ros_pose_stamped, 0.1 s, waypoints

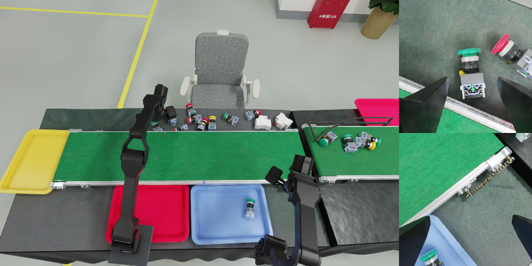R 236 -338 177, 37 -25 -90, -54 -84 1, 85. L 552 256 97, 29 22 -93, 46 -89 -7, 52. Camera -86 5 1001, 54 2 -84, 8 -100 2
right_pose: {position: {x: 0.2355, y: -0.3377, z: 0.1775}, orientation: {x: 0.934, y: -0.274, z: 0.216, w: 0.070}}
right_gripper: {position: 0.0850}
left_pose: {position: {x: 0.5521, y: 0.2557, z: 0.0971}, orientation: {x: -0.956, y: -0.226, z: -0.168, w: 0.078}}
left_gripper: {position: 0.0520}

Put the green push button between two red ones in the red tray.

right_pose: {position: {x: 0.2358, y: -0.3375, z: 0.1778}, orientation: {x: 0.935, y: -0.268, z: 0.220, w: 0.068}}
right_gripper: {position: 0.0853}
left_pose: {position: {x: 0.5587, y: 0.2601, z: 0.0776}, orientation: {x: -0.956, y: -0.227, z: -0.169, w: 0.076}}
left_gripper: {position: 0.0515}
